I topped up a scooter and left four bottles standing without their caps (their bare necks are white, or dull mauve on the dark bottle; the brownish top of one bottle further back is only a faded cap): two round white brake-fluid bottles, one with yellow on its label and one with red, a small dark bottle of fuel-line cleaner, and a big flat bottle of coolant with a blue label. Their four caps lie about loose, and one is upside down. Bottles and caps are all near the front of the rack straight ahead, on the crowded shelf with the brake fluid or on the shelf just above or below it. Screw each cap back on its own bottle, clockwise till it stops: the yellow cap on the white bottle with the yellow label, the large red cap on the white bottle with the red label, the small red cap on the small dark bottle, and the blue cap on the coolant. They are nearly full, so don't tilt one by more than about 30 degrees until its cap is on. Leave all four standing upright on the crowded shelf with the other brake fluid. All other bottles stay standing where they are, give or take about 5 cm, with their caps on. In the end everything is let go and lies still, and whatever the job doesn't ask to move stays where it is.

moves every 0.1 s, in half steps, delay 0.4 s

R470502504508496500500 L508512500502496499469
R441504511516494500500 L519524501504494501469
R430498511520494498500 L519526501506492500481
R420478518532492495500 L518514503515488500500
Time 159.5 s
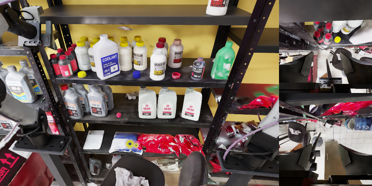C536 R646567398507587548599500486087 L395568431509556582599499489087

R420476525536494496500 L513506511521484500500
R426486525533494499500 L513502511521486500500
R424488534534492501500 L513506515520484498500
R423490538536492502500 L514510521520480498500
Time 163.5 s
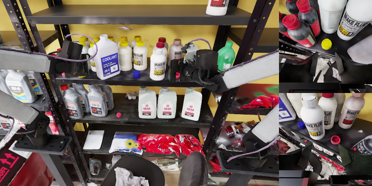C536 R538598427460514591592500540087 L421604441482539590598502519056

R475472507519502509500
R479478506517500508500
R481476505517502508500
R481474505517502508500
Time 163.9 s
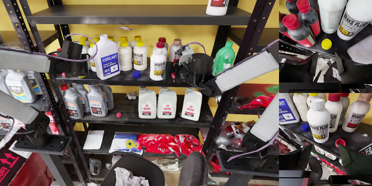C536 R533599428458507591591500542087 L421604441482539590598502519056

R480476504514500506500
R485474504514502506500
R491472505512502507500
R493472504512502507500
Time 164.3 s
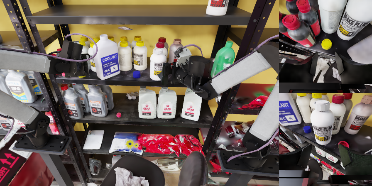C536 R529599428457503590590499543087 L421604441482539590598502519056

R495472504510502506500
R495476504510502506500
R495478504507502504500
R497480503507502504500
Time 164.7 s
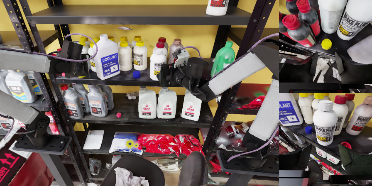C536 R528600428456501590590499544087 L421604441482539590598502519056

R497484505
R499486504
R497492503
R496492501
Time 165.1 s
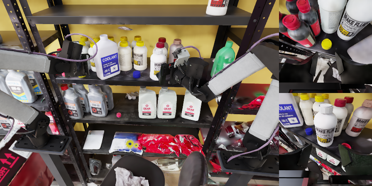C536 R527598428457498590590499543087 L421604441482539590598502519056

R497494503
R499496502
hold
hold
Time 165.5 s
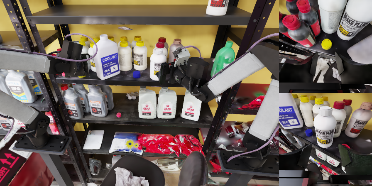C536 R527597428457496590590499543087 L421604441482539590598502519056

hold
R490500517 L505502517504502499500
R480500533502498501500 L507502533505504496500
R475506544 L506510544505504496500
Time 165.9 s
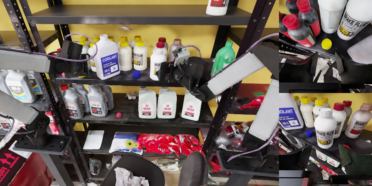C536 R527596429457495590590499543087 L421604440482539590598502519056

R476512546502498501500 L503520549504504499500
R481512545 L505520548504506499500
R487508541505498503500 L506516544506506498500
R489506534505496503500 L506512538506506498500
R493502521504496501500 L508508529504506499500
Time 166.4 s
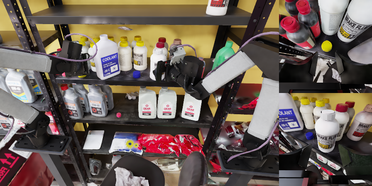C536 R523597433457495590590499543087 L420605444482539590598501520056

R495502518 L505510524
R494500516 L502512522502502501500
R493504521 L500516523
R495508518 L500518521499502502500
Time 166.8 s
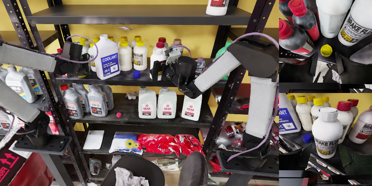C536 R520600439459494591591499541087 L420608448483539590598500519056

R497510518 L498518521
R497510518 L498516521501500502500
R498508515 L501514518
R498506509 L502508516
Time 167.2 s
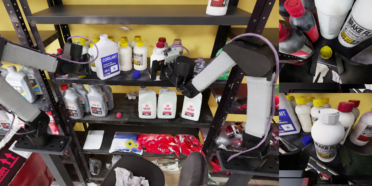C536 R519600442459493591591499541087 L420609450483539591598500519056

R499502504 L502504514
L501504512
L501506512
L501506512
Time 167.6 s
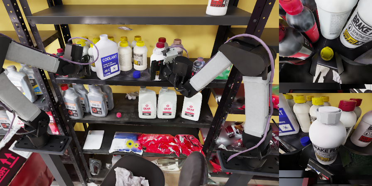C536 R518601444459493591591499541087 L419611451482540590598501519056

L502506508
L502502506
hold
hold
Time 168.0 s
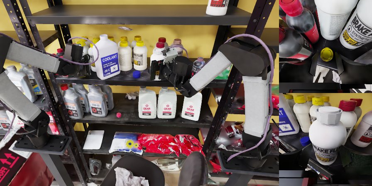C536 R518601444458493591591499542087 L419611452482539590598501519056

hold
hold
hold
hold
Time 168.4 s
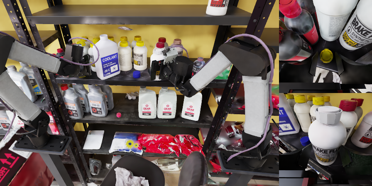C536 R518601445457493590590499543087 L419611453482538591598501519056

hold
R502502501500502500460 L499502498498500501460
R502500501500502500460 L499502498498500501460
R495502497498498501460 L499502498498500501460
R495502497498500501460 L499502498498500501460
R495502497498500501460 L499500498498500501460
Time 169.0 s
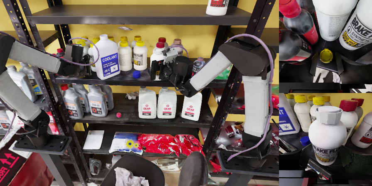C536 R519601445457492590590498543081 L419612453482538591598501519052

R498484499508500508490 L501488496
R500466500516500514490 L500478494
R502448499524500520490 L502464477
R503428497530500525490 L503450458
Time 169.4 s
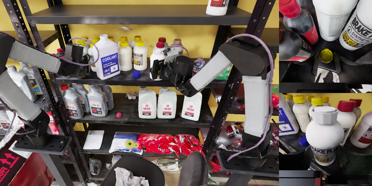C536 R519601445458492590590499543074 L419612453482538591598501519047

R503412495527500523490 L519440441502508499490
R502396493524500520490 L535434434505518496490
R504382493522500519490 L539442431505520496490
R505374495522500519490 L540456427501524498490
R505366495522500519490 L543470424500528500490
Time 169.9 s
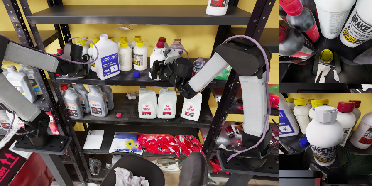C536 R519601446458488590591500542074 L419610449484541590599503517047

R506362492524500520490 L537480431498528501490
R504362486527500522490 L541484430498532501490
R503362481527500523490 L544484429498536501490
R503362481530500525490 L540488437499532502490
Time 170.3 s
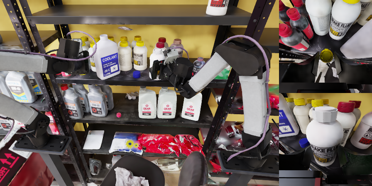C536 R519601446458489590591499542074 L427600439497537593600500503047

R497362461530500525490 L542484434499534502490
R493364444530500525490 L544484429499536502490
R496364447530500525490 L530488446501528502490
R505368457530502525490 L520486461500520500490
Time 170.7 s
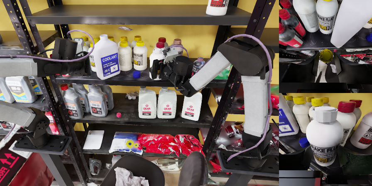C536 R519601446458491590591499542074 L435596429513536592599499486047

R513368459528506525490 L525482456502524499490
R514368448528508525490 L539478439502534499490
R512366447528508525490 L538472442503534497490
R497374432528506525490 L534468445503532497490
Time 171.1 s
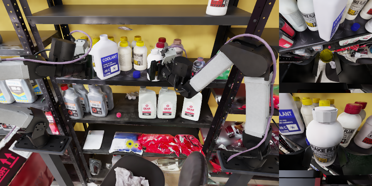C536 R515599440454491588589498546074 L442595420529537589595499470047

R493388423523506523490 L534468443503532497490
R491402417521508521490 L539464439503534497490
R489406416521508521490 L538454437504534493490
R492408419519510522490 L539448439504534493490
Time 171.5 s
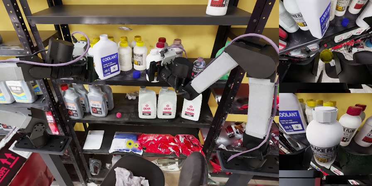C536 R513597435455490589589497545074 L447594413541537583590499456047

R498410426519510522490 L537442440506534490490
R498410426517512524490 L536442438506534490490
R496412426515512525490 L536442436506534490490
R496412428516512527490 L534444436504534491490
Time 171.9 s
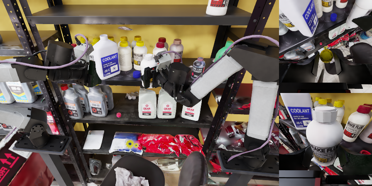C536 R507599422452493588588494547074 L453594404554539575581500442047

R496418426514510527490 L533442434503534489490
R498424428512510528490 L533442434503536489490
R499430432510512528490 L533444433504536491490
R497438430508510527490 L533444433504536491490
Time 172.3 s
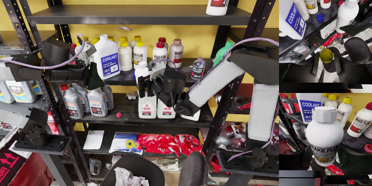C536 R501601409451495587587489548074 L459590394567538564569500428047

R495448431505510526490 L532444429502536491490
R494458433502510522490 L530446431502534491490
R489468432502510520490 L532448429502536491490
R487470431500510521490 L531450425502536491490
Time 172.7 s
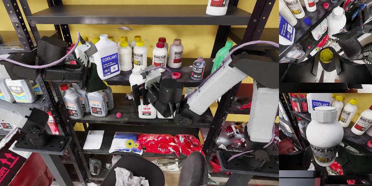C536 R496601396450495587586487549074 L464586384578536551555499417047

R485466433500510521490 L531448425502536491490
R483460432498510523490 L530442423501536489490
R482460435499510525490 L531440425499536490490
R485464438496510524490 L527440428499534490490
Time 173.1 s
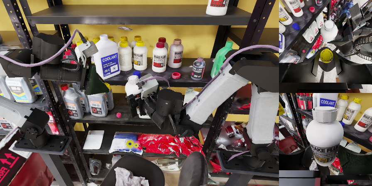C536 R492604384450496586586485549074 L469583373586535537539499408047

R492464458496510522490 L520446446499526490490
R497462466496510522490 L511454466499516488490
R498464471496510522490 L505460482499508490490
R496470470495508520490 L503458487499506488490
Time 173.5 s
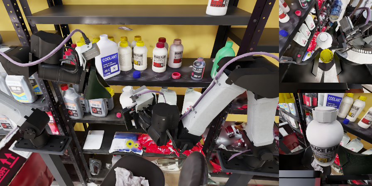C536 R489606373449497586585483549074 L473581363591536523524499403047

R495472468495506518490 L503458489499506488490
R494468473495506520490 L502458491499504488490
R496466478495506520490 L502458491499504488490
R496468480495506518490 L502462493499504488490
